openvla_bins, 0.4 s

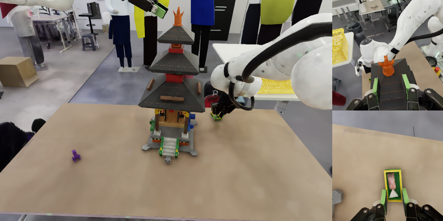R 267 32 939, -18 72 67, 96 -2 28, 30. L -11 -302 557, 86 47 19, -15 59 -79, 46. Camera 577, 2 -82 -57

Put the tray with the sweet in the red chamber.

128 113 109 129 118 123 0 106 142 105 174 132 153 133
